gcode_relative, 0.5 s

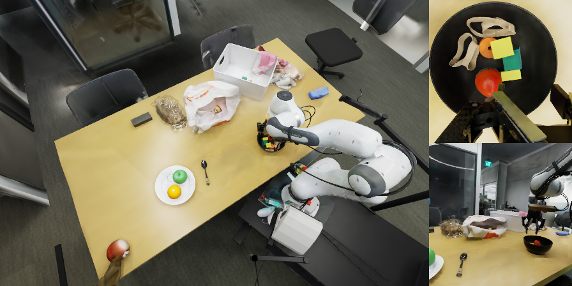R 326 -131 108, 2 0 -100, 79 61 2, 57. Camera 175 538 1194, 28 -35 -89, -78 -63 0

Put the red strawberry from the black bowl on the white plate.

G91 G1 X-13.0 Y-35.5 Z1.0 A0.1 B0.2 C-8.2 S57.4
